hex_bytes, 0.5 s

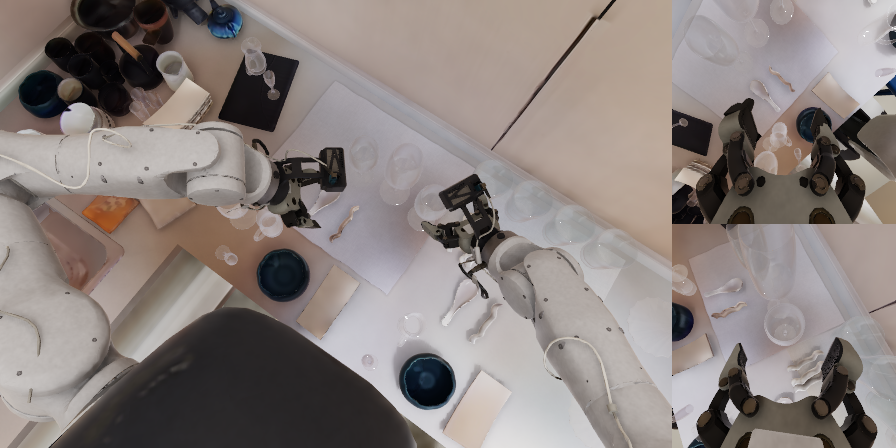R 219 800 244, -37 65 66, 87 0 49, 109. L -43 753 241, 50 87 5, 9 1 -100, 71. Camera 955, 0 97 26, 100 0 0

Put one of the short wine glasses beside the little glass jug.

7957FDAB280080080016B80080080080080080067B
